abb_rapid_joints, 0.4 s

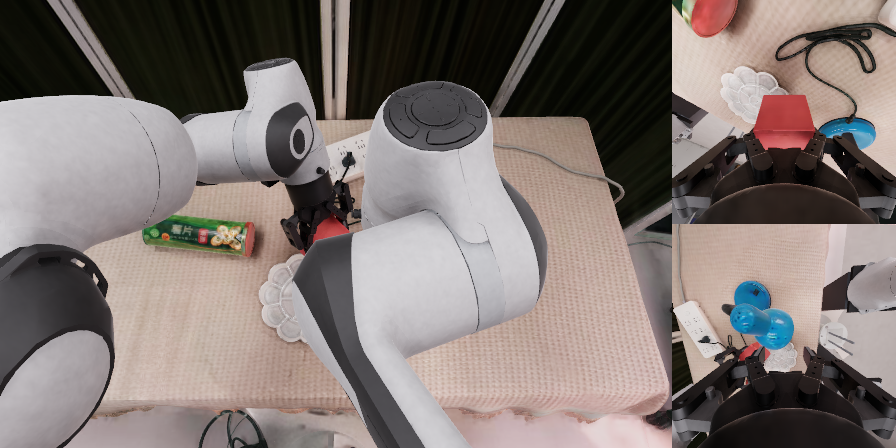R joints 7 -34 15 -152 8 119 63, 333 -114 278, 0 -1 -100, -100 6 0, 61. L joints -5 27 -20 -113 -15 117 -102, 442 -32 102, -47 -20 -86, 63 -76 -16, 65. Camera 149 -33 844, 40 -2 -91, -6 -100 0
T_ROB_R: MoveAbsJ [7.1,-34.0,14.7,-152.3,8.4,118.7,63.4], vmax, fine, tool0;
T_ROB_R: g_MoveTo 61.2;
T_ROB_L: MoveAbsJ [-5.1,26.8,-19.7,-113.2,-15.1,116.6,-102.3], vmax, fine, tool0;
T_ROB_L: g_MoveTo 65.4;

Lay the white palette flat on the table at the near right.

T_ROB_R: MoveAbsJ [7.9,-25.6,19.5,-150.0,9.7,125.2,69.1], vmax, fine, tool0;
T_ROB_R: g_MoveTo 61.0;
T_ROB_L: MoveAbsJ [-0.7,19.3,-18.2,-120.6,-20.5,119.2,-100.7], vmax, fine, tool0;
T_ROB_L: g_MoveTo 25.5;
